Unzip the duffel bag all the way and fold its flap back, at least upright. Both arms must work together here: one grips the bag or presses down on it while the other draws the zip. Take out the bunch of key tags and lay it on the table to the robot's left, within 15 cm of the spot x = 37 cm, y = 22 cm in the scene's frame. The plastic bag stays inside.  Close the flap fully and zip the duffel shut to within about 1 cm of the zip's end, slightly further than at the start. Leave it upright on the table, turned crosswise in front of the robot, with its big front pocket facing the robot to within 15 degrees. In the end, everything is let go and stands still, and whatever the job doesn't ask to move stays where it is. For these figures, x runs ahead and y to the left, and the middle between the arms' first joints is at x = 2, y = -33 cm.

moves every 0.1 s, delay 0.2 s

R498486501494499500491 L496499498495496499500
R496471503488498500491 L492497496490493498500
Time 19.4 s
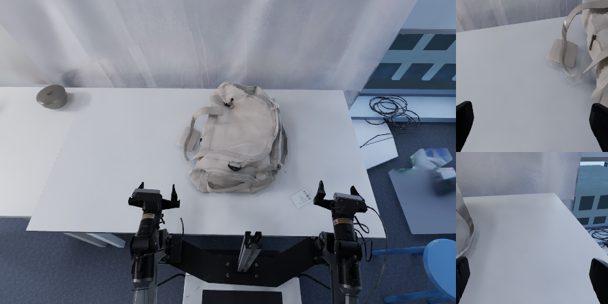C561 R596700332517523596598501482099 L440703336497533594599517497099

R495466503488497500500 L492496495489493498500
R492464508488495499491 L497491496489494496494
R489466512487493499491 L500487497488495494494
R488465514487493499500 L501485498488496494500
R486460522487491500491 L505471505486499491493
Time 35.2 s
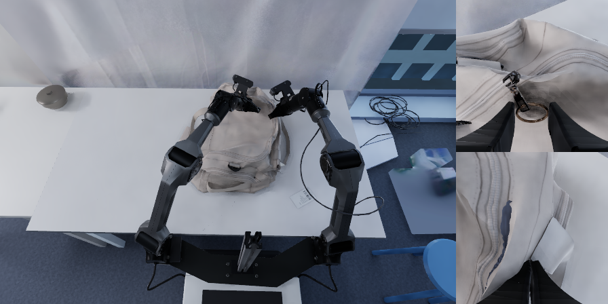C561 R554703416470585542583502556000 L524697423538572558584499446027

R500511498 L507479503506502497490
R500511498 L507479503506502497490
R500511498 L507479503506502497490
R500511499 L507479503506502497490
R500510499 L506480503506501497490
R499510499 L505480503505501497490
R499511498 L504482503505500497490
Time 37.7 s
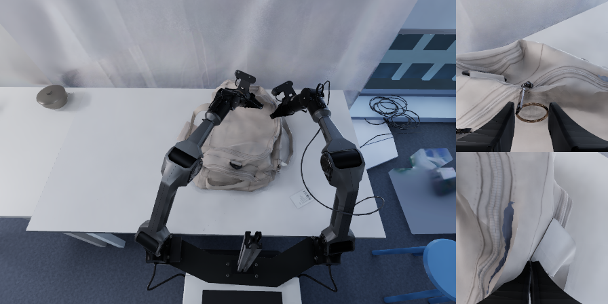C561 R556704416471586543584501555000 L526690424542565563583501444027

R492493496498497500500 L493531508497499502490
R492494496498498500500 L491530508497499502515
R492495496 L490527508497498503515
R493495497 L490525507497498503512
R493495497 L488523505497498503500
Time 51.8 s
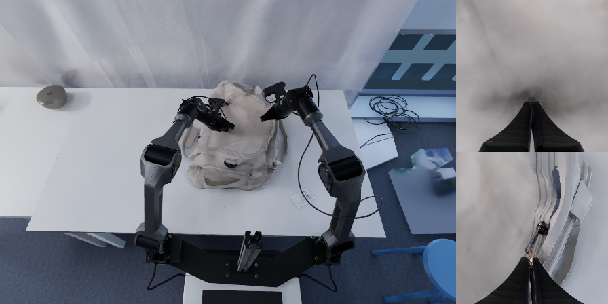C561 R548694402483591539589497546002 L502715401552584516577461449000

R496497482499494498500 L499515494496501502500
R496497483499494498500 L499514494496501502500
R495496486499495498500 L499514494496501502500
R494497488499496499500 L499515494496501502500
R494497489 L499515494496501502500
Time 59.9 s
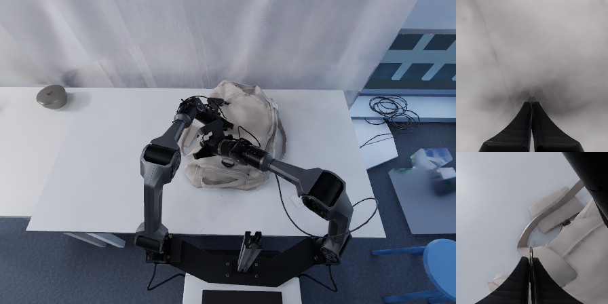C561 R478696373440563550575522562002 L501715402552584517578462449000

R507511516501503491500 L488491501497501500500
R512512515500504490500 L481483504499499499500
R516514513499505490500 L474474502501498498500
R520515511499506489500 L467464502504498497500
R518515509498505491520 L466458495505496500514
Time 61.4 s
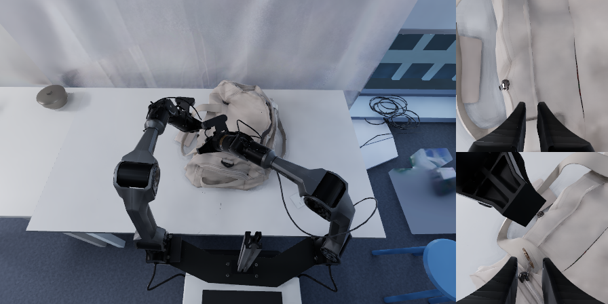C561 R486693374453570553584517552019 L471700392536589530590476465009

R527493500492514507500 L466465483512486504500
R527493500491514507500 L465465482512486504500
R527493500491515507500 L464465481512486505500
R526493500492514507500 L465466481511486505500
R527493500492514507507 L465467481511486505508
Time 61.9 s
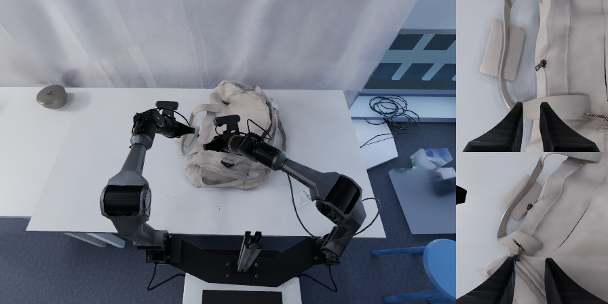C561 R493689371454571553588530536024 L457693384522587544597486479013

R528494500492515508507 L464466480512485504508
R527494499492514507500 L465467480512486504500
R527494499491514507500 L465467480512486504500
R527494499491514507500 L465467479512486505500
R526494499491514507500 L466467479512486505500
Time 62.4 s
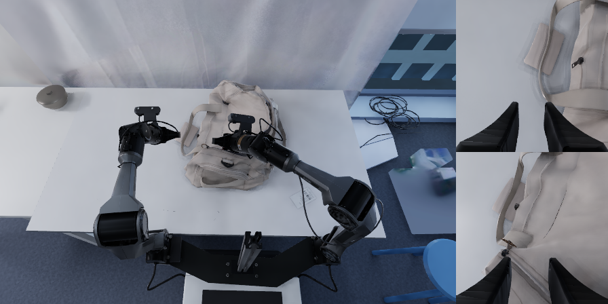C561 R501686369455572554589543516030 L442686376506583555600495496021

R529493498490516509506 L477473486510490503500
R533492497489518510506 L488478493507494502500
R536492496488520511506 L496482497506497500500
R536492495488520511500 L499483498505498500500
R536492495488520511505 L499483498505498500500
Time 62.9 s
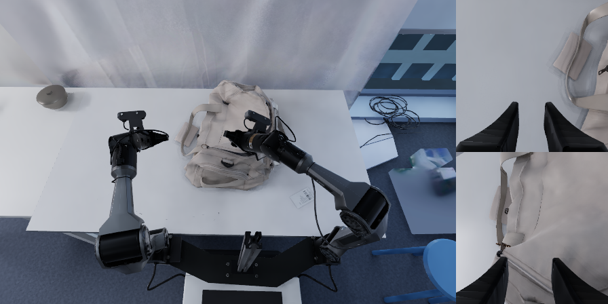C561 R510682367457573554583555492036 L433681371495579561600500508021

R535492495488520511500 L499483498505498500500
R535492494487519511500 L500486499505499500500
R534493494487519510500 L500489500503499500500
R525497496491513507500 L500493501
R519505498492513506500 L500496501
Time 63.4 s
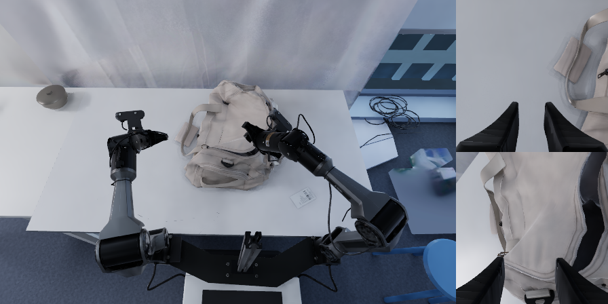C561 R522677364459574553567564463041 L432679370494577564600500509021

R516512500492513506500
R513511501494510505500
R509511503496508504500
R505509505498506504500
R504509505498506503500
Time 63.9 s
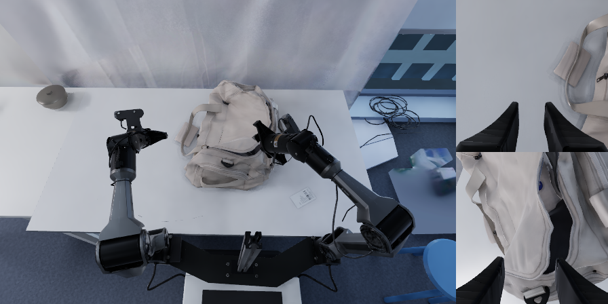C561 R528679363460576552555565447041 L432677370494576565599500510021

R504508505498505503500
R504509505498505502500
R504510506499505502500
R504511506498505502500
R504509505499504501500
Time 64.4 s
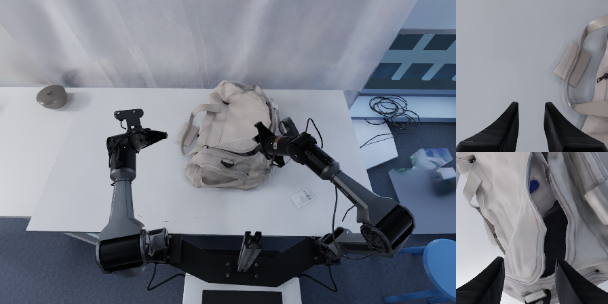C561 R528682363460575552549566443041 L432677371494576565599500510021

R504507505
R504505504
R504504504
R504504504
R504504504
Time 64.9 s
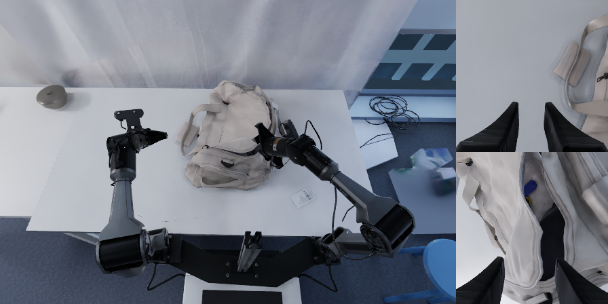C561 R528684363459575553545567441041 L432677370494576565599500510021

R504503504
R504502503
R503501502
hold
hold
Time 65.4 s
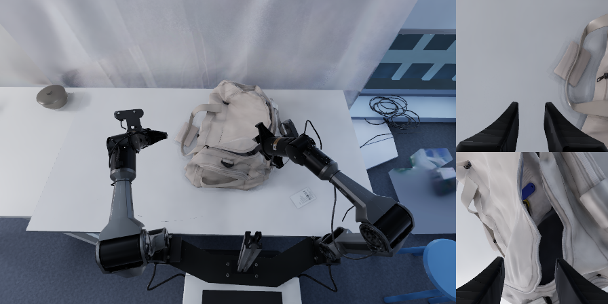C561 R528684364460575553545566440041 L432677370494576565599500510021

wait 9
R496508504
R492516508
R490519510
R489518511
R489515510
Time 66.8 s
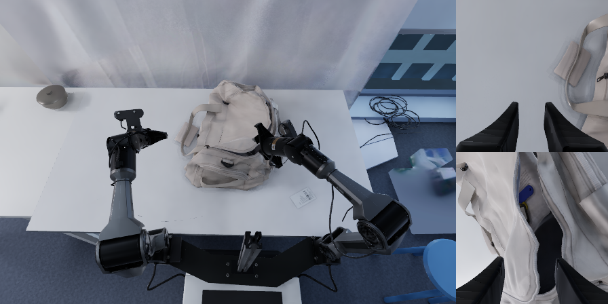C561 R528688366461576553545565440041 L432677370494576565599500510021

R489514510
R488507508501498501500
R486500506503497501500
R482488503506493501500
R479477501508490501500
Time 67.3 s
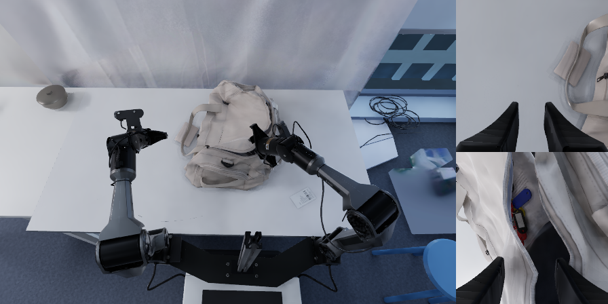C561 R525695371462576553546565439041 L432677370494576565599500510021

R471467501512485501500
R465463501513483502500
R471470500510487502500
R468472500511486503500
R463472500513485503500
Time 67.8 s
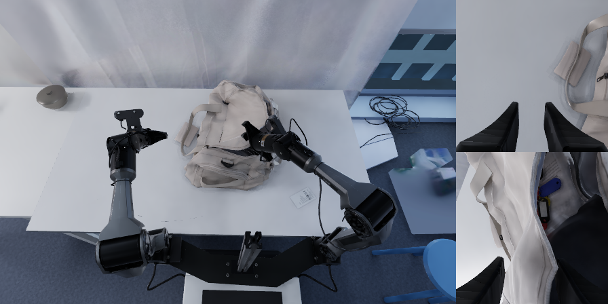C561 R518688372454570554554570454041 L432677370494576565599500510021

R469476500511488503500
R465476500512487503500
R460476500514485503500
R468480499511488503500
R465480499512487504500
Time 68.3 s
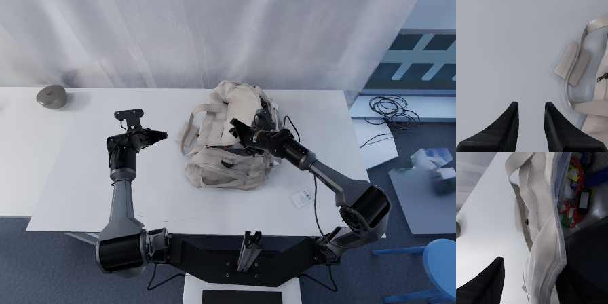C561 R507681373445563555560576474041 L432677370494576565599500510021

R460480500513485504500
R452481501516483504500
R449483500517482504500
R464485498512488503500
R464489498511488501500
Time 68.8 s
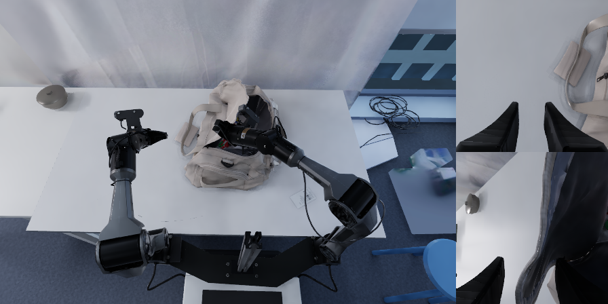C561 R492678374432553551561579499041 L432677370494576565599500510021

R461492500510487499500
R466493499509488499500
R464498498508487499500
R461502497509485498500
R467501496507488498500
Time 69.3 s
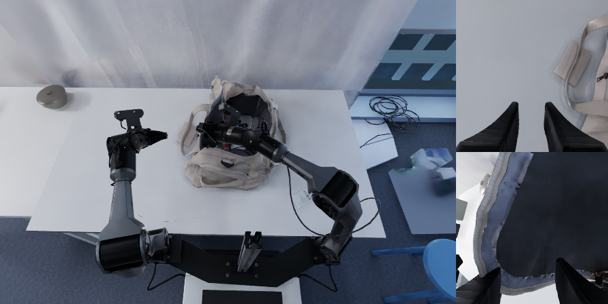C561 R479679376425548546561577519042 L432677370494576565599500510021

R489492488507491498500
R509482480507492497500
R519476477507492497500
R528473477507494496500 L513492500501505500500
R535475482507497495500 L526485501501509500500
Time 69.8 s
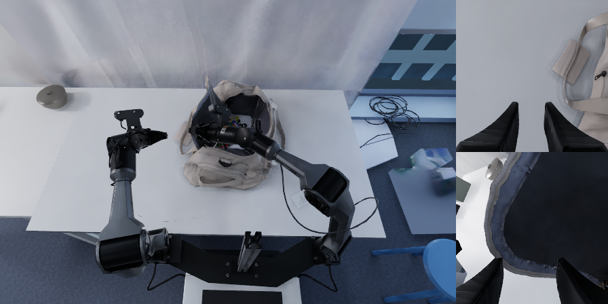C561 R474679374422548541561571535043 L432677370494576565599500510021

R535481486506498495500 L530482501501511500500
R537489489505500493500 L533481500501512500500
R540495490504502491500 L534481500501512500500
R540498491503503491500 L535482500501512499500
R542499492502504491500 L535483501501512499500
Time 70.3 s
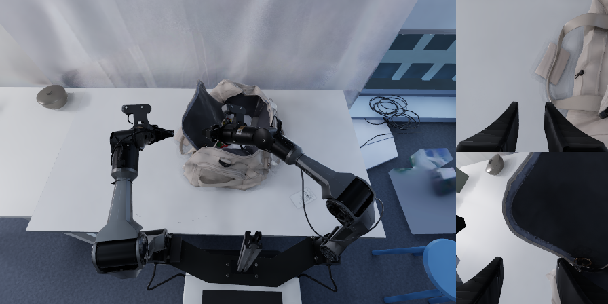C561 R488672368425551542566563542043 L441671371501575566600500499021

R543499493502505491500 L536484501500512500500
R541499493502505491500 L535486502500512500500
R542499493502505491500 L535492503498509500500
R543499492501505491500 L535498505497506500500
R542500492501505491500 L534501506496503500500
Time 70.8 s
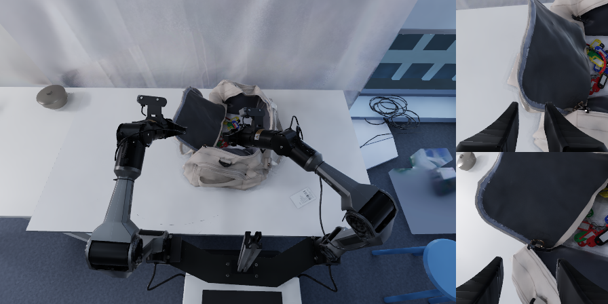C561 R505673366436559548576552539043 L456662371513573567598500481021

R543500492502505491500 L534506507496499499500
R544500493502505490500 L535510508496495499500
R542500493502505491500 L534512509496494499500
R542500493501505491500 L534514510497493499500
R543501493501505491500 L535515510497492499500
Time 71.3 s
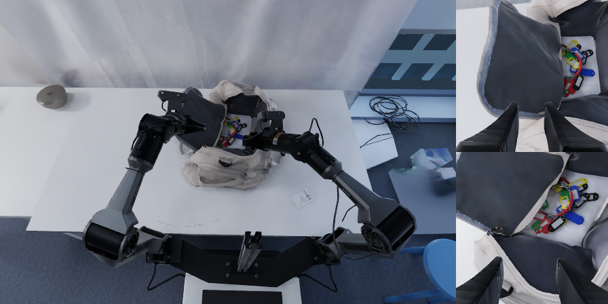C561 R523675364448566554585539534043 L471662372515575565598498480021

R542501493502504491500 L535515509497493499500
R542501492502504490500 L535515510497493499500
R541501492502504490500 L534515509498493499500
R538501493502504491500 L531515509498493499500
R527500494502502493500 L523512506498495500500
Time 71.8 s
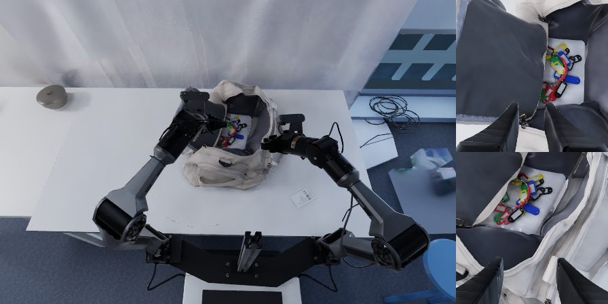C561 R541676362461571558592527528043 L485666376510576564599496489021

R514499495501500496500 L519511505498496501500
R506498496 L518510504498496501500
R502497497 L517510504498496501500
R501497497 L515509504498497501500
R500497497 L512509503498498501500
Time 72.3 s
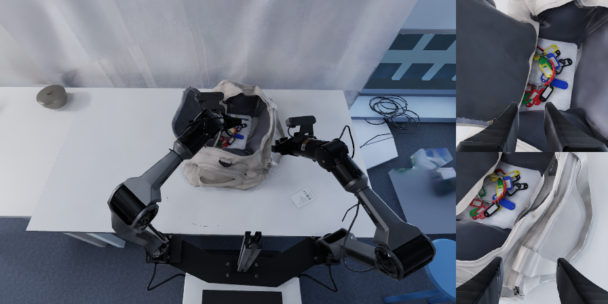C561 R549677361468573560595520525043 L495669378507577563600495496021

R500497497 L510508503498498501500
R500497498 L509508502
R499498498 L509508502498498502500
L510508502498498502500
L508507501
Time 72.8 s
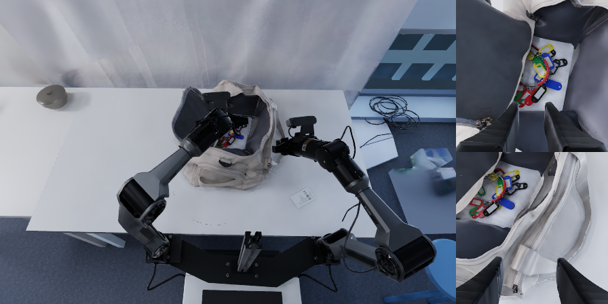C561 R549676360469573560595519526043 L499671379505578562600494500021

L504506501
L502506500
L501505500
L502505500
L501505500
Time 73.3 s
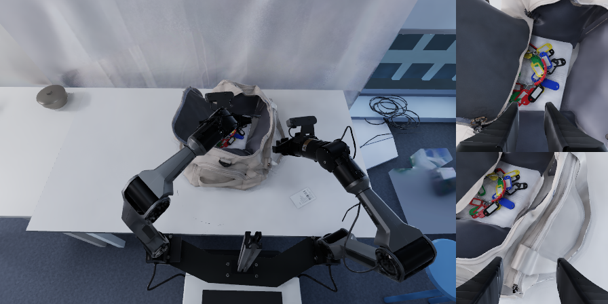C561 R550676360468573560595519526043 L501671379504579562600494502021

L501504500
L501503500
hold
hold
hold
hold
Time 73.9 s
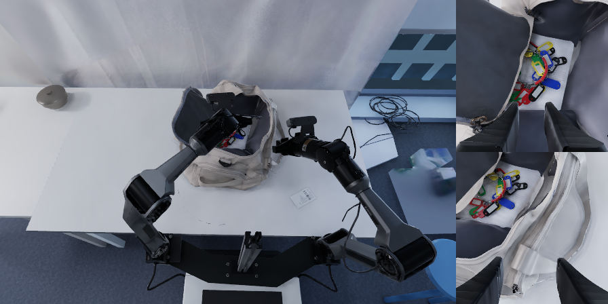C561 R550676360468573560595519526043 L502672379503579561600496501021

L504513508499500500500
L509525515497499501500
L511528517497499501500
L513529520496500500500
L513528523497499499500
L512524521497499499500
L513527521497500499500
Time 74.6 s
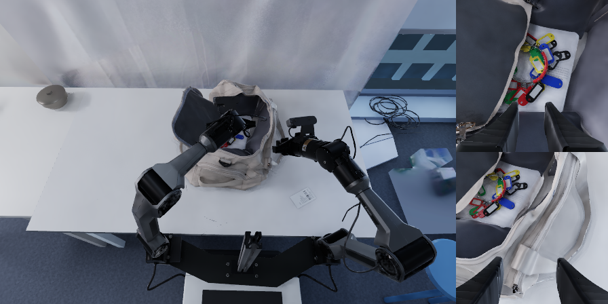C561 R550676360468573560595519526043 L505683384499582557600500502021

L514529522497500499500
L512526520497500499500
L512527521497499499500
L511529522497499499500
L509524519497500499500
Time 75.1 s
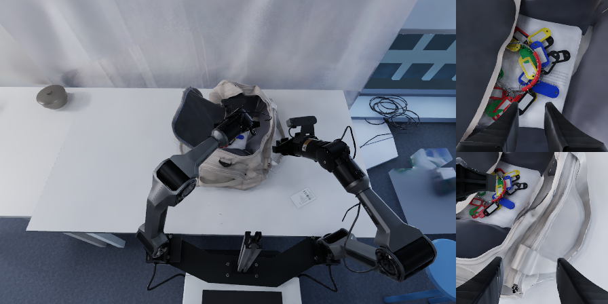C561 R550676360468573560595519526043 L510696391496585552600502504021

L505523518
L503520517
L502518517
L502511513
L501509511
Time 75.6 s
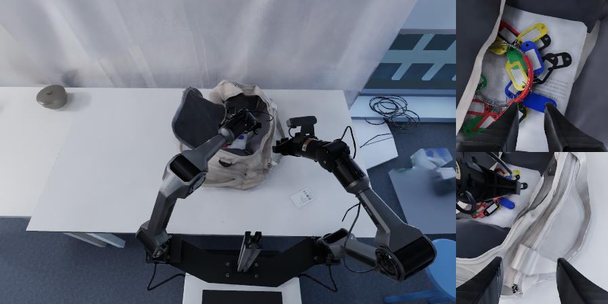C561 R550676360468573560595519526043 L513708398495587548600503505021

L501507511
L501507511
L500507510
L500505509
L501504509
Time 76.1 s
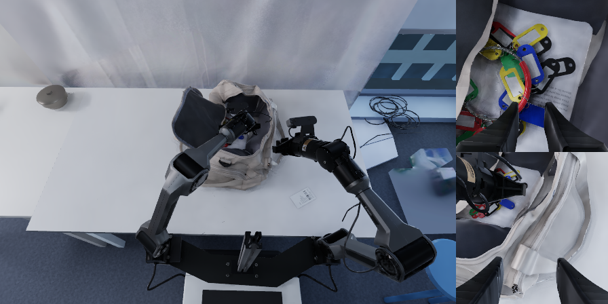C561 R550676360468573560595519526043 L513713401495587548600503505021

L501504509
L500504509
L500501507
L500499506
L501497504
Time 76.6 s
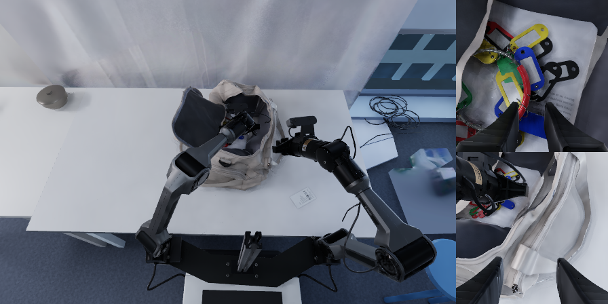C561 R550676360468573560595519526043 L513717403495588548600503505021

L501497504
L501497504
L501497504
L500497503
L500498502
hold
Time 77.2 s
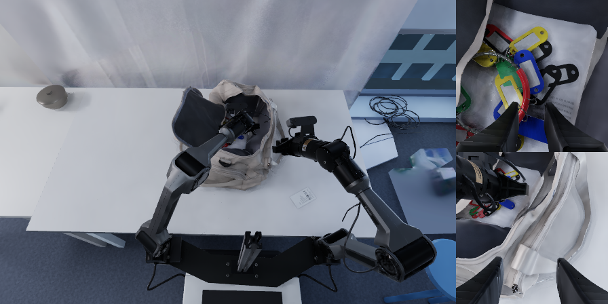C561 R550676360468573560595519526043 L513717404496587549600502504021

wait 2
L499503503
L498508505
L497512507
L496515507
L496517507
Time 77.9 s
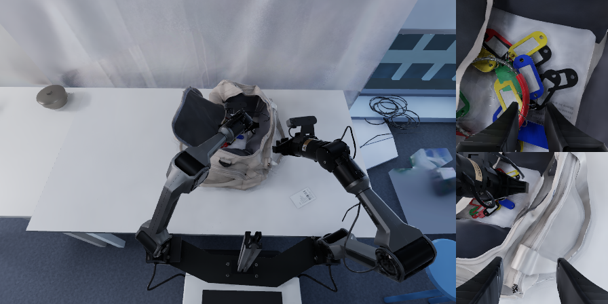C561 R550676360468573560595519526043 L513717405497587550600501504021

L496517507
L496514504499500501479
L497510502499500501479
L499509500499500501493
L499509499499500502493
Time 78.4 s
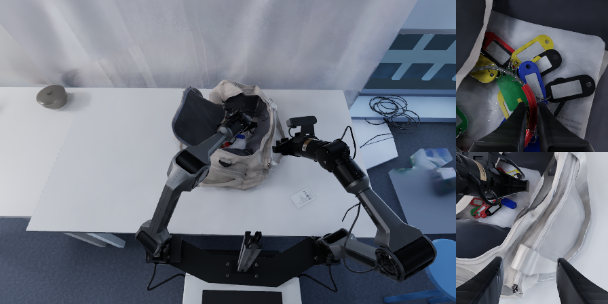C561 R550676360468573560595519526043 L512720408498586550600500504008

L499509499499500502493
L503502498
L508495498
L510488497
L511483496
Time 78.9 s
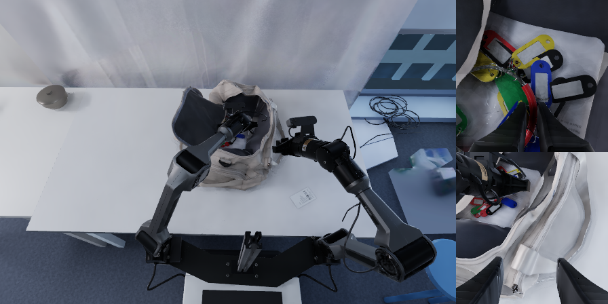C561 R550676360468573560595519526043 L512720409498586550600500504008

L511471492500505501493
L510458490502509500493
L508447490505512499493
L507435490507514499493
L505427492509515498493
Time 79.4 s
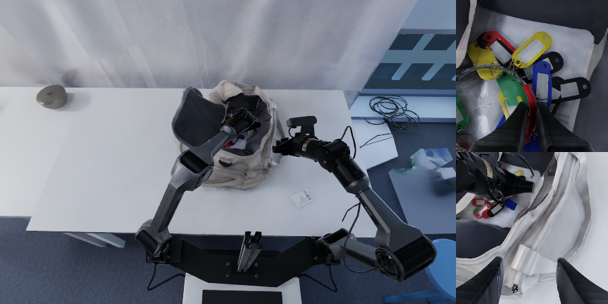C561 R550676360468573560595519526043 L515719406497589546600503501008

L504423493511515498493
L502441496509510498493
L500466497505505499494
L499485497
L499491497
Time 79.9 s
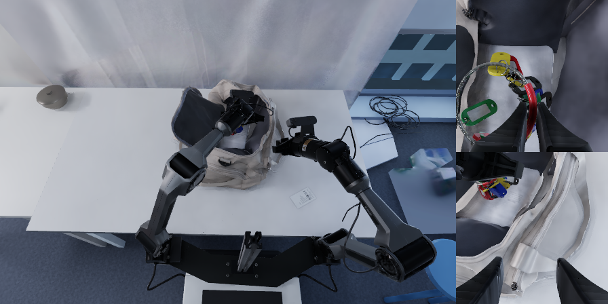C561 R550676360468573560595519526043 L518698404508584553599501483008

L499491497
L499490498
L499490498
L500492499
L500494499
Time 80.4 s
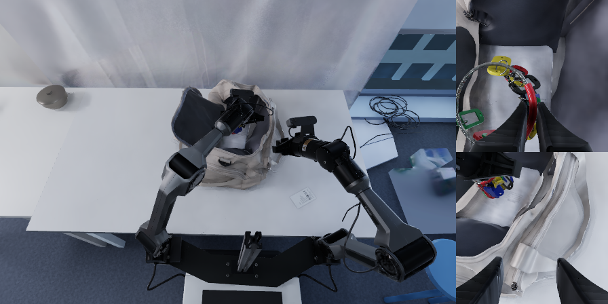C561 R550676360468573560595519526043 L517697403508585553599501483008

L500497500
hold
hold
hold
hold
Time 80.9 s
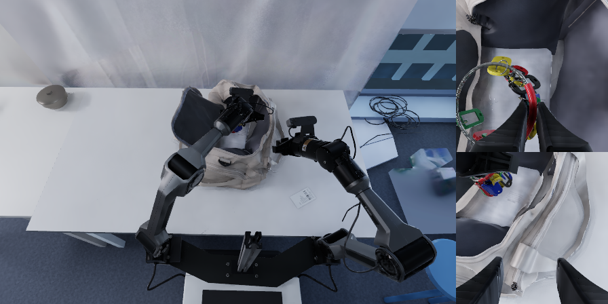C561 R550676360468573560595519526043 L517695403509584554599501483008

L497482490502507499494
L493463480505515498494
L491450474507520497494
L491444474509522496494
L490447474509522497494
L489451473508522497494
L483459473507518497494
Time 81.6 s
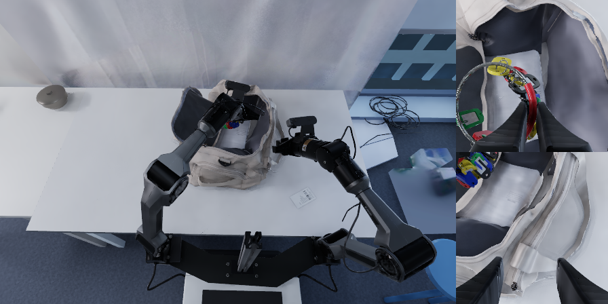C561 R550676360468573560595519526043 L514678394524580556592499462008

L477465472506514497494
L471476475505505498494
L468484478504499499494
L470491482502495498494
L468493484502494498494
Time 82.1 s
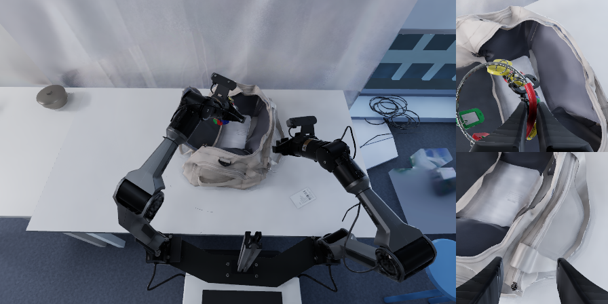C561 R550676360468573560595519526043 L504660383538573556583500444008

L466494484502494498494
L466494484502494498494
L465496485503493498494
L463498486502493498494
L464500488502493498494
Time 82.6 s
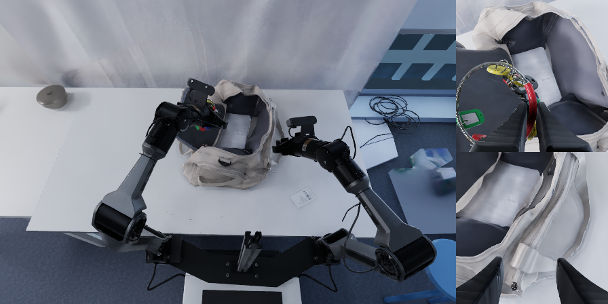C561 R550676360468573560595519526043 L489655374534571562587500451008

L463502491501491499494
L462505492500488499494
L462508494499486500494
L461511495498485500494
L458512496497485500494
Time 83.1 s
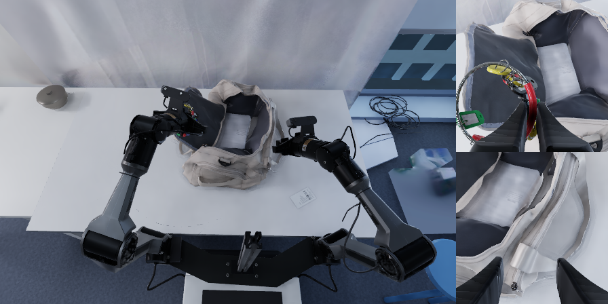C561 R550676360468573560595519526043 L473654369527569567593500463008

L457513496497485500494
L457514495497485500494
L457514495498485500494
L459514495498485500494
L459514496498486499494
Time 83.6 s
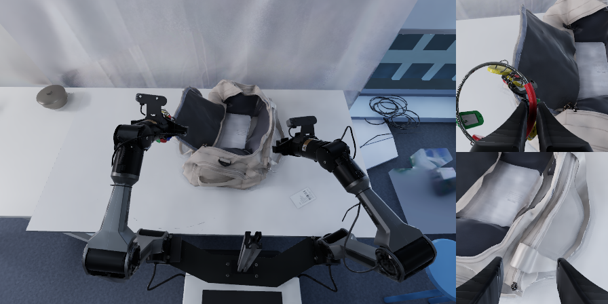C561 R550676360468573560595519526043 L455656367512570571599500484008

L459513496498486499494
L460513497498486500494
L461516498498486500494
L460520499498485499494
L463520500499486500494
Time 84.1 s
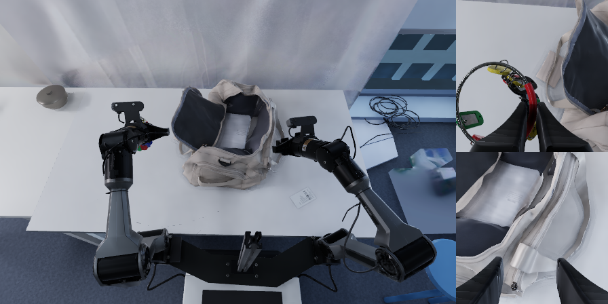C561 R550676360468573560595519526043 L438660365497572570600500505008

L466523502499490500494
L466528504498493499494
L468529505497495499494
L471534507497496498494
L472539508496496498494
